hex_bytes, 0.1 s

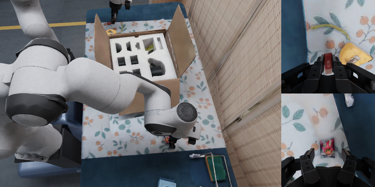R 149 905 227, 0 100 0, -26 0 -97, 58. L -178 899 986, -25 97 -3, 13 0 -99, 15. Camera 971, 0 89 45, 100 0 0

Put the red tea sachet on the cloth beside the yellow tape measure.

80480481F7FA8017F4507814800846800800800D52
